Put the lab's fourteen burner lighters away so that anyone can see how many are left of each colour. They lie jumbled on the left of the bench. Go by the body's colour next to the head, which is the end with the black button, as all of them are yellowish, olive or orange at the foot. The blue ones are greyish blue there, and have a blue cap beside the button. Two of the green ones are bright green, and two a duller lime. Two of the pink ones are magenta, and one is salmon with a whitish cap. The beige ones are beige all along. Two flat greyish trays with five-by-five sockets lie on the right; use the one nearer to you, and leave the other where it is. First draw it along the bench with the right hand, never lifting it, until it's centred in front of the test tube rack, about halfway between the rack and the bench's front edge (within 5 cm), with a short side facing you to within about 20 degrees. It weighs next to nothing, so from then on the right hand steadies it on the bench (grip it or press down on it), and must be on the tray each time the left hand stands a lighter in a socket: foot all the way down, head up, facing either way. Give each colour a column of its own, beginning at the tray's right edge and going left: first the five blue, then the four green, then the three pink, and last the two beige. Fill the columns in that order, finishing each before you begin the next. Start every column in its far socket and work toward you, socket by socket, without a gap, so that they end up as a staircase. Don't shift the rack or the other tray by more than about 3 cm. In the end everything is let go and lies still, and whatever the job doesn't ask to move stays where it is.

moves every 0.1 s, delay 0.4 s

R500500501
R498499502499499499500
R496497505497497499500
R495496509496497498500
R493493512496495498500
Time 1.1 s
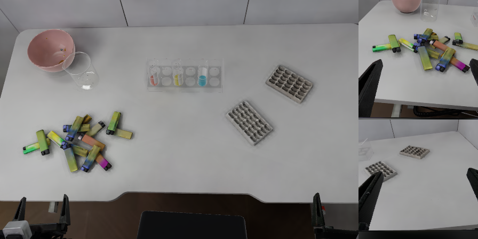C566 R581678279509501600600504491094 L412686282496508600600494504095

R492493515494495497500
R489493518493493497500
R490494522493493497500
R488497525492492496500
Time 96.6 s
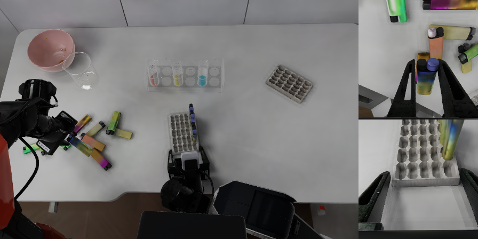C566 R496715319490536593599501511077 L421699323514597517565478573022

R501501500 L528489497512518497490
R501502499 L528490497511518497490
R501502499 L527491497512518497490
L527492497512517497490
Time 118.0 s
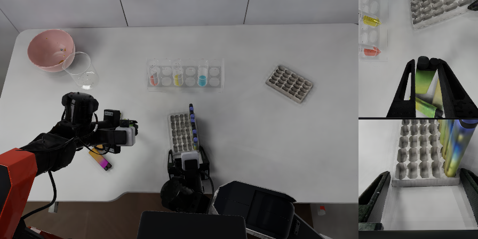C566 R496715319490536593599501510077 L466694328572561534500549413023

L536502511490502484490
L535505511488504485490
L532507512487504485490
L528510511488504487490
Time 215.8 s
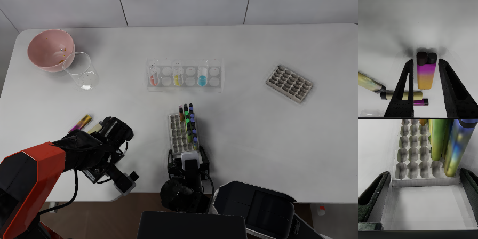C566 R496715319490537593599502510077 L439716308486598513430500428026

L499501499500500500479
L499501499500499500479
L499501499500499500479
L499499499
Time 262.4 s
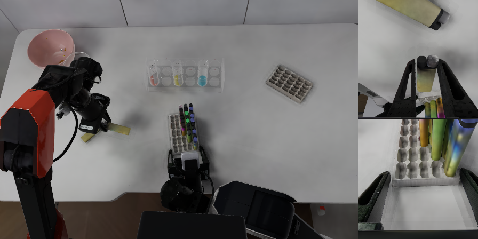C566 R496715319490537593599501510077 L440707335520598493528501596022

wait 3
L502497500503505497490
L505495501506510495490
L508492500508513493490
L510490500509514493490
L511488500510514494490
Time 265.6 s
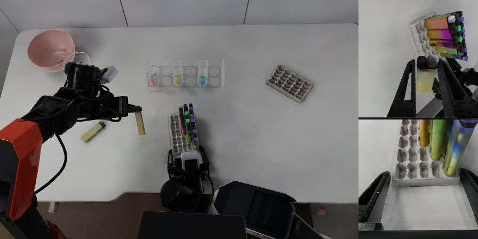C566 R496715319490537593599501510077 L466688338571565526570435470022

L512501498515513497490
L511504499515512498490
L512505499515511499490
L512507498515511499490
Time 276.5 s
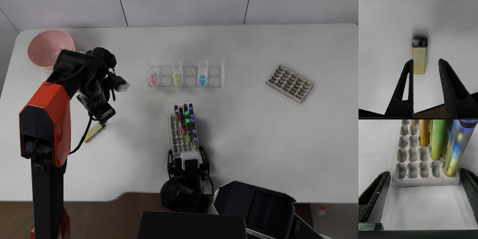C566 R496715319490537593599501510077 L434706339491599489570499428026

L501510499
L501507499
L501503499
hold
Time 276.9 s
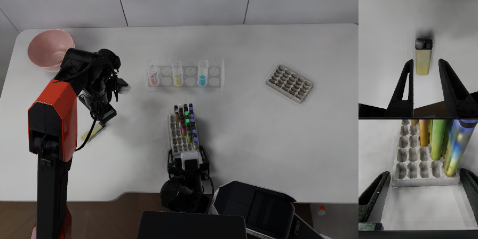C566 R496715319490537593599501510077 L433709340486598486569500428026

hold
hold
hold
hold
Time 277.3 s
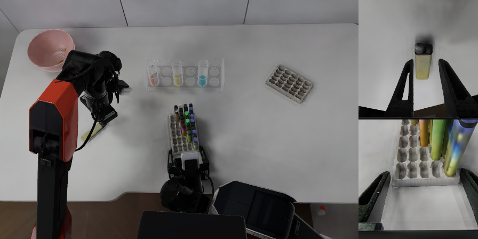C566 R496715319490537593599501510077 L434710339485598485569499427026

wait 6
L497505500501499499500
L495510500
L495509498
L497505499
L498504500
L498505500
L498506500
L498507500
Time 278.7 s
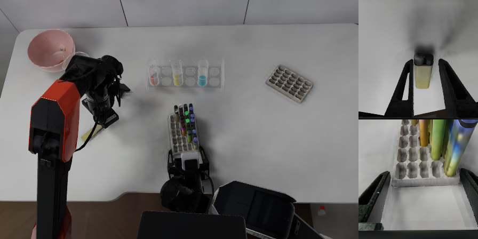C566 R496715319490537593599501510077 L433714339485598486569500427026

L498504499500499499475
L499501500500499499475
L499500500500499499479
L499500500500499499479
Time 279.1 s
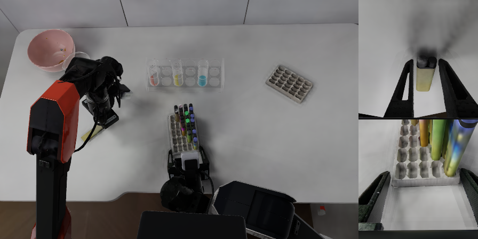C566 R496715319490537593599501510077 L433716339485598486569500427026

L498500500500499499479
L499497500
L499495500
L499488500
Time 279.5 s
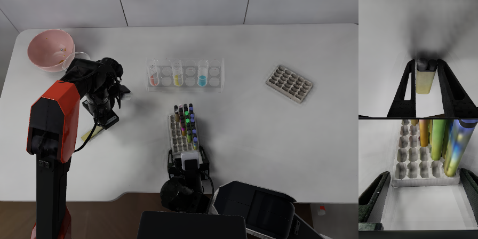C566 R496715319490537593599501510077 L433716339486598487569500427022

L500482501
L500474502
L500469502
L500479503
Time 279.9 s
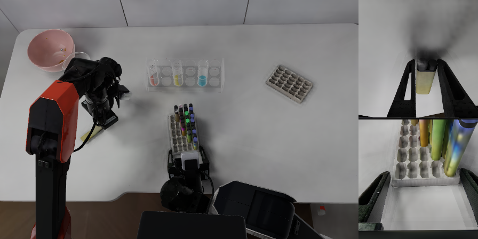C566 R496715319490537593599501510077 L433715339486598486569499428022

L500493502
hold
hold
hold
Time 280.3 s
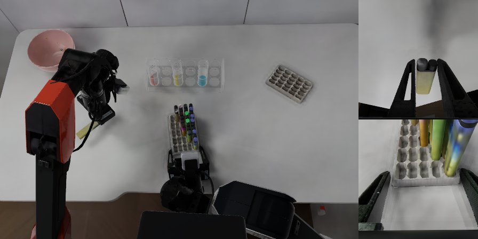C566 R496715319490537593599501510077 L433705339487598487569500428022

hold
L504497500503500495490
L509494499506499491490
L512488498509499488490
L515481498512499486490
L517478497513500485490
L519477496513501485490
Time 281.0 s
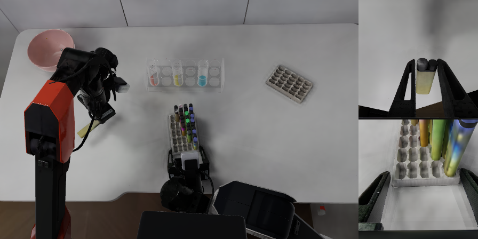C566 R496715319490537593599501510077 L435707339493599488569496428022

L521476496513503485490
L523476496514504485490
L525477496514504484490
L526478495514505484490
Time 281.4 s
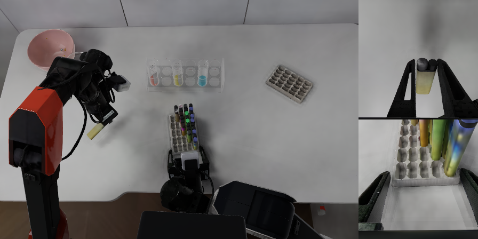C566 R496715319490537593599501510077 L442703338513599500569491428022

L526480495514507485490
L526481494513507485490
L526483494513508485490
L526484494513508485490
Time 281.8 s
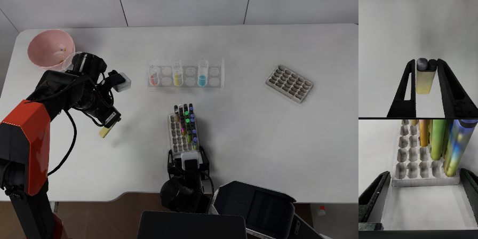C566 R496715319490537593599501510077 L451697338535593515563488423022

L526487493513509485490
L526489493513509485490
L525491493512509486490
L525493492512510486490
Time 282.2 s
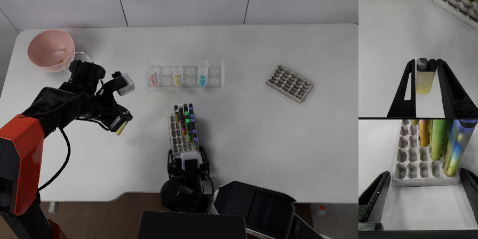C566 R496715319490537593599501510077 L460693337556580524553488416022

L525495493512511486490
L524498493511511487490
L523501494511511488490
L523505494511511488490
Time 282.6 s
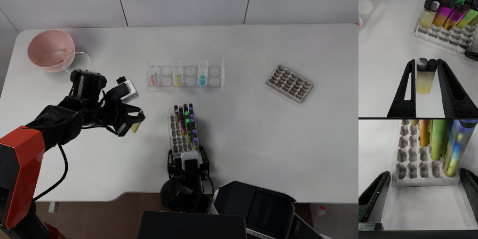C566 R496715319490537593599501510077 L470690336574561528540494408022

L522509495510512489490
L521511495509512490490
L514511497504507495490
L512513498503505496490
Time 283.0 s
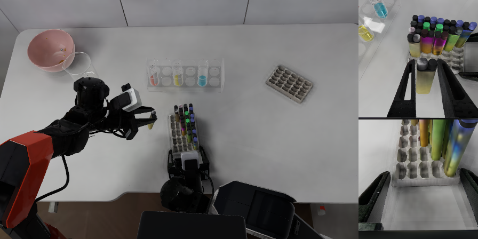C566 R496715319490537593599501510077 L479687334588541525525505403022

L513509499505506494490
L513510499504506495490
L508510499501504498490
L507509499
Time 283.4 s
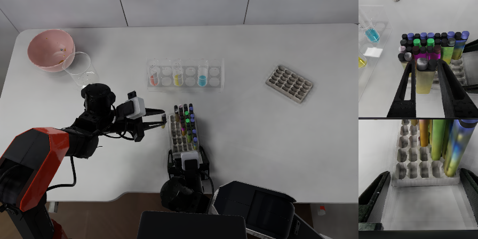C566 R496715319490537593599501510077 L485689333595527518515514402022

L507506500
L508506500
L509506501
L508505501
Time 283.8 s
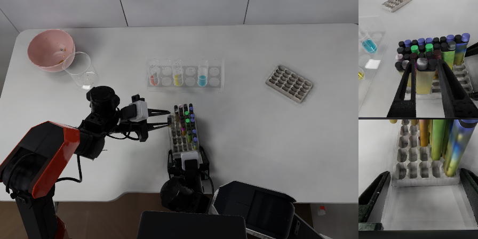C566 R496715319490537593599501510077 L487692333596523515511516402022

L506503500
L504501500
L503499500
L503499500
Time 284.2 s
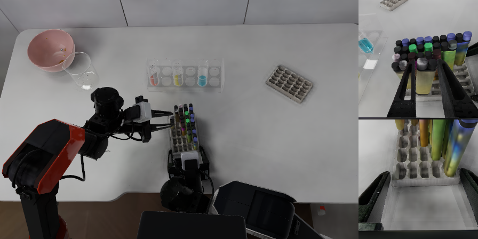C566 R496715319490537593599501510077 L489694334596524514511516402022

L503499500
L503499500
L502499500
hold
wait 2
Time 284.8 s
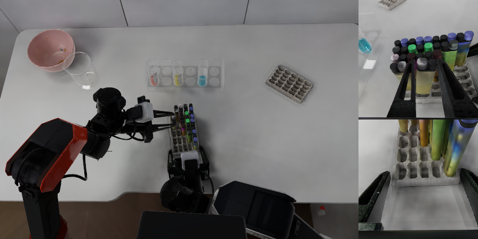C566 R496715319490537593599501510077 L490695334596524514510516402022

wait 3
L505503502500500502490
L509506504500500504490
L508505502
L504504500
L501505500
L500505500
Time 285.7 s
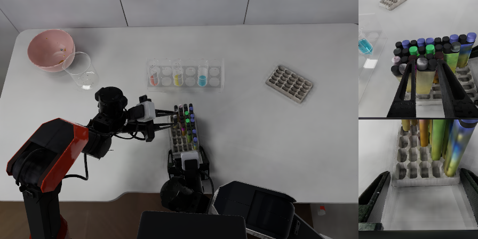C566 R496715319490537593599501510077 L492696335595526514510516402022

L499506500
L500506501
L501506501
L501506500
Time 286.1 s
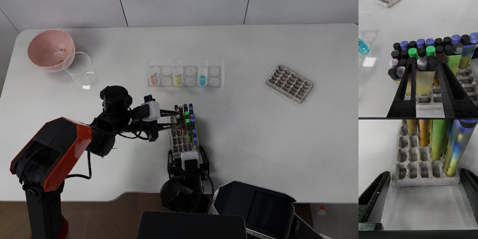C566 R496715319490537593599501510077 L493696335595526514510516402022

L500506499499499500490
L499506498497499499490
L498506497496499498490
L497506500493500498490
